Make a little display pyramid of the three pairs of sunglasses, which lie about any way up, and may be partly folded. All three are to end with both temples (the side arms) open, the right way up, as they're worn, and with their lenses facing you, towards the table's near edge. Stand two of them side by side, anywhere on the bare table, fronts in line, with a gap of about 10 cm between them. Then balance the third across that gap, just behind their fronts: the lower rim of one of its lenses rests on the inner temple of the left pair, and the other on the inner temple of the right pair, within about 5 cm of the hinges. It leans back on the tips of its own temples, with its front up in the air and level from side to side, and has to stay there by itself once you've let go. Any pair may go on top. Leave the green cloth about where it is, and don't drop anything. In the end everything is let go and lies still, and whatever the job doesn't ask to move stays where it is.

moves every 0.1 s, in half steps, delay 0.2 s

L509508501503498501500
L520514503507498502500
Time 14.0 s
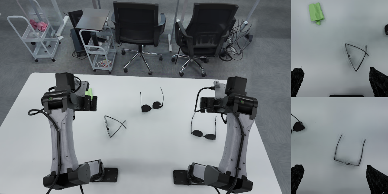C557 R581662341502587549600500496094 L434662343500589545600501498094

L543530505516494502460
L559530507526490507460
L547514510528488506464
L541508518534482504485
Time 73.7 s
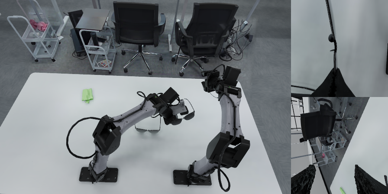C557 R583666392477553582519585451060 L549699337555583495514485402002

R490464485508500499500 L517564489524528551500
R490464485508500499500 L513564490524526551500
R490464485508500499500 L501566491518522547500
R490464485508500499500 L488566492514518542500
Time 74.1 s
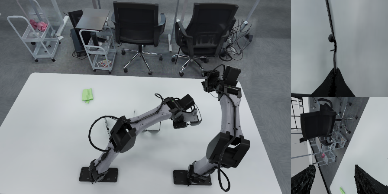C557 R583666392477553582519585451060 L560708335536593501498502400002

R490464485508500499500 L475548497509510533500
R490468487506500498500 L470542499506506526500
R492482490 L473536502503504518500
R495498498 L478538500501502514500
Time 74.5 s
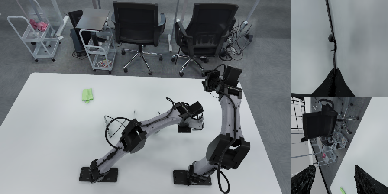C557 R583662390478551583520586453060 L563716333526596504491507401002

R496506501 L477538496499502515500
R496506501 L482536498500502511500
R496506501 L487532501501502508500
R497504503 L487534501501502508500
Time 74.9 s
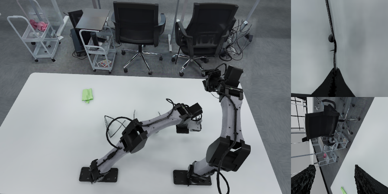C557 R583660389478550584520586454060 L561719333522597505490507401002

R497504503 L489528500500502506500
R497504503 L492520501502502506500
R497504503 L491520499500502506500
R497504503 L490518502500502506500
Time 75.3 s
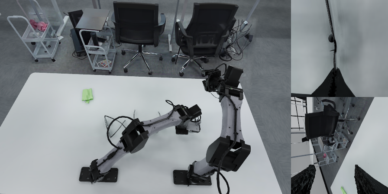C557 R583661389478550584520586454060 L560723333521598505490507401002

R497504503 L489518500500502506500
R497504503 L487518499501502508500
R497504503 L487514499501500508500
R497504503 L487510499500500506500
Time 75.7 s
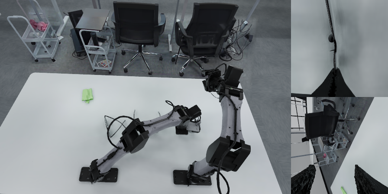C557 R583660389478550584520586454060 L561724333522597505490507401002

R499504503 L489510498500500506500
R501506502 L487510499500500506500
R501506502 L489508498500500506500
R501506502 L489508498500500506500
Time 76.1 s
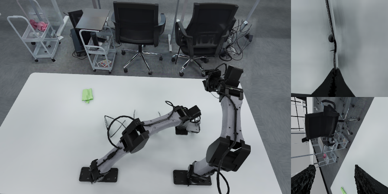C557 R583660389478550584520586454060 L561725333522597505490508401002

R499506503 L487508499500500506500
R499506503 L487508499500500506500
R499506503 L487508499498500507500
R501506502 L487506499498500507500
R501506502 L487506499500500506500
R501504502 L487506499501500508500
R501506502 L487506499501500508500
R501504502 L487508499498500507500
R499506503 L487506499500500506500
R499506503 L489506498500500506500
R499504503 L487506499500500506500
R501504502 L487506499498500507500
R501504502 L487506499498500507500
R501506502 L487506499500500506500
R499504503 L487506499501500508500
R499504503 L487506499501500508500
R501504502 L487508499498500507500
R501504502 L487506499498500507500
R501506502 L487506499500500506500
R499504503 L487506499501500508500
R499504503 L487506499501500508500
R499504503 L487506499498500507500
R501504502 L487506499498500507500
R501504502 L487506499498500507500
R501504502 L487506499500500506500
R501504502 L487506499501500508500
R501504502 L487506499500500506500
R501504502 L487506499498500507500
R499506503 L489506498498500507500
R499506503 L489506498500500506500
R501506502 L489506498500500506500
R501506502 L487506499498500507500
R501506502 L487506499498500507500
R499506503 L487506499498500507500
R499506503 L489506498500500506500
R501506502 L489506498500500506500
R501506502 L489506498500500506500
R501506502 L489506498498500507512
R499506503 L489506498500500506512
R501506502 L489506500500500506509
R501506502 L490506497
R501506502 L490506497
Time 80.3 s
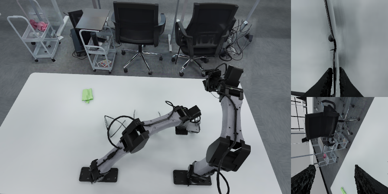C557 R583660389478550584520586454060 L561725334522597506490508401013

R499506503 L490506497
R499506503 L492506497498502505527
R501506502 L492506495498502505527
R501506502 L492506495498502505514
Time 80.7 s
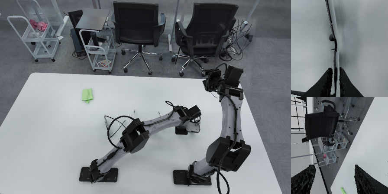C557 R583660389478550584520586454060 L561725334521598506490509401025

R501506502 L492506495
R501506502 L492506497
R501506502 L492506495
R499506503 L492498495
R498504501 L490494495
L487478494
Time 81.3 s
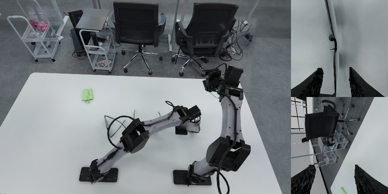C557 R583660389478550584520586453060 L560725334521598506489509401039

L487462494
L479444495501496502500
L468430495500494500500
R490506502 L445422496502484499521
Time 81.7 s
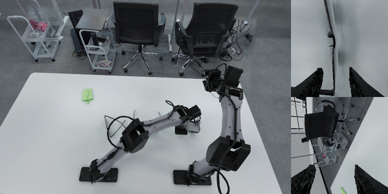C557 R583661390478550584520586453060 L560723333520598506489508401039

R479510506497496497500 L426406497503476497521
R477510507497496497500 L430408501504474494511
R461518509495492493494 L428414507505468492500
R452522508492490490494 L416432511505462492500
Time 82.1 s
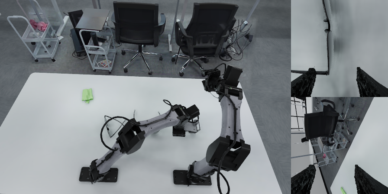C557 R582661390478551583521586453060 L554717331518598506492507401059

R440526511490488487488 L404442512504456494500
R457522506491490488488 L436446516507464491500
R453522505492490486488 L446438521509464486500
R443524503491488482489 L441440519509464486500
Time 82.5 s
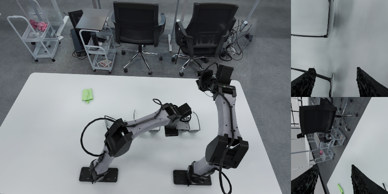C557 R572665392474555579526583451044 L539709330515598509508508401059

R424528504489482478493 L422440515510460487500
R439522502493484481500 L440444517510466487500
R446524499492486479500 L440442517510464487500
R445526496491486478500 L435446515510462487500
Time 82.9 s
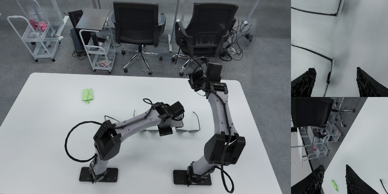C557 R562668392472560575534579450034 L531705330516598512520509402059

R431530494491484476500 L417448513509458490500
R440524493492484479500 L433450515509464490500
R444526489491484478500 L432446513509464490500
R446526487492484475500 L424452508507462491500
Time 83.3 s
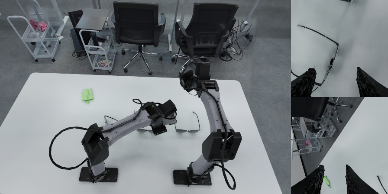C557 R549673392470566569546573450034 L521698331517597519536512407059

R432530486492482473500 L405454503504458494500
R445526485494484479500 L422458504504466494500
R448526482493484477500 L419456501505466496500
R449526479494484474500 L414460499505464496500
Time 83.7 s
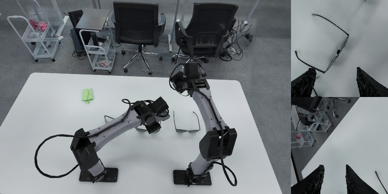C557 R540676390471570565556568452034 L513693332518596523548512413059

R437530475493480471500 L398458497503458497500
R447524480495484476500 L418462498503466497500
R452526476495484476500 L417462496504466499500
R455526472496484474500 L412466494504464499500
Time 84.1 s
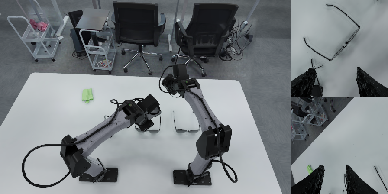C557 R529679387471575560566561456034 L502688333517595528560512421059

R443528469495480470500 L397462495504458499500
R454522475495482476500 L416468494504466499500
R457522472496482474500 L415470492503466497500
R459524467497482471500 L413474491503464497500
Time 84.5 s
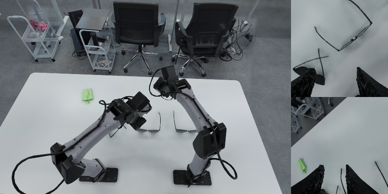C557 R519683383473578556576553462034 L492683333514594532571513431059

R451526461498480468500 L398470492503460497500
R436528456498476468500 L392468488505458496500
R434528457498476467500 L392472486503458497500
R442526462498478468500 L398478486503458497500
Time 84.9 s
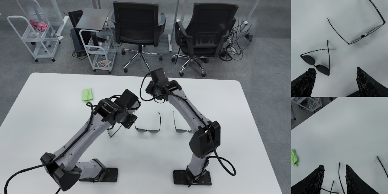C557 R510686378476582553585544470034 L480679334511593535581512443059

R444524466501480470500 L400482485503460497500
R443526464501482470500 L403484482503460497500
R439526466501482470500 L403482482502460495500
R437526464502482471500 L409482482502464495500
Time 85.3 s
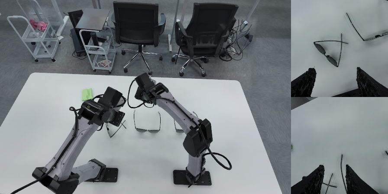C557 R497689372478584550592534482034 L465675334505592539592512461059

R439528464502484471500 L413482480502466495500
R442528462504484471500 L420480482504470494500
R465522475503490475500 L446482482503480492500
R467522470503490475500 L450478483505482492500
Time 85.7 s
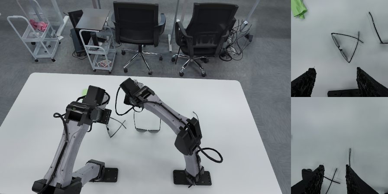C557 R481692365481585549597525493034 L447673334495592540598512486059

R465524466503490475500 L447472484507480491500
R453526461505486474500 L432466486510474492500
R464526462504488477500 L451468489510482494500
R467528459506488476500 L455470490510484494500
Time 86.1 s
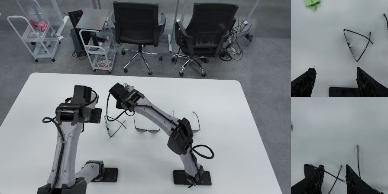C557 R473694362484585550598519499034 L438672333491592538599510498059

R470528460507488474500 L450472492510482492500
R459526456509486473500 L434468491512474491500
R468524463506490476500 L453474495510482492500
R474528454506488476500 L456476498508484493500
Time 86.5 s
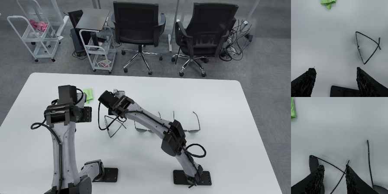C557 R464697355485585551599513507034 L428669332487591539599509513059

R477530453508488476500 L451476500508482493500
R468530446511488474500 L434472500510474492500
R475526458508490477500 L452476499508480493500
R478532459508490477500 L457478500509484495500
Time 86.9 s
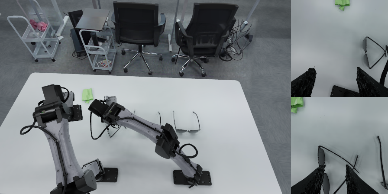C557 R454701346486584552599506516034 L416667331482590539596506529059

R488536470508492477500 L461478498509484495500
R488534475510492477500 L456476498509482495500
R495532482509494479500 L465478499509486495500
R498534484508494482500 L478482500509492495500
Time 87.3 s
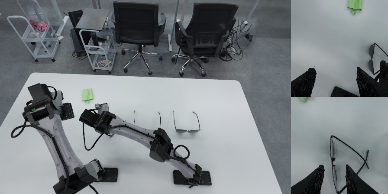C557 R448704340486583553598502522034 L408665331480590538592505538059

R503532490508494482500 L487484499507494495500
R506534500509496484500 L489484500507494497500
R505538502507496484500 L491484499507496497500
R503538501507496484500 L493486498507496497500
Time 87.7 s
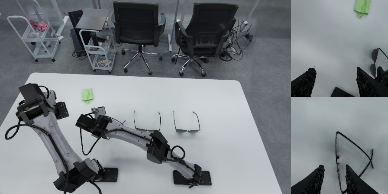C557 R445707337487583555597499525034 L403664330478590537590504544059

R502538506506496487500 L496486500507496497500
R503538507506498487500 L501486502507498497500
R504536511505498490500 L501486502507500497500
R506534510505500490500 L501486502507500497500
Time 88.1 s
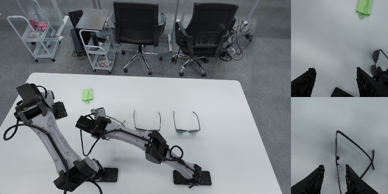C557 R445709338488582555597496526034 L402664330478590537589503545059

R508530510505500490500 L501486502507500497500
R512528508504500488500 L503486501507500497500
R512526508504500488500 L503486501507500497500
R514526508504500488500 L503488501
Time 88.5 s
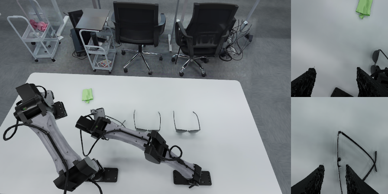C557 R444710338488582556596497526034 L402664330478590537589503546059

R514524508504500488500 L504492500
R514522508505500490500 L504492500
R512522508505500490500 L504492500
R514522508505500490500 L502492499
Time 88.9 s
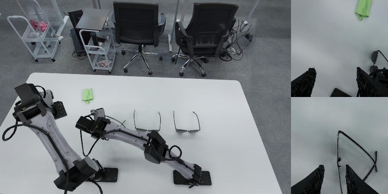C557 R444711338488582556596496526034 L402663330478590538589502546059

R512518508505500490500 L502492499
R514518508505500490500 L504492499
R514518508505500490500 L504492500
R513518506505500490500 L504492500
